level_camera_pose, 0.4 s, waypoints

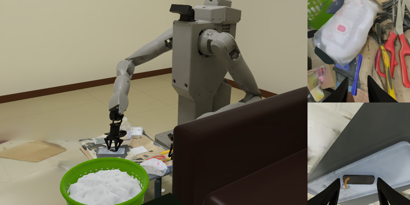R -250 921 1698, -12 97 -20, 85 0 -53, 53. L 101 905 1572, -65 71 -27, -38 0 93, 27. Camera 967, 0 34 94, 100 0 0
R437730675488597480585500447053 L525726643435571473462500593027

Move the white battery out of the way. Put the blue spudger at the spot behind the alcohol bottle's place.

R438728674488597480585500447052
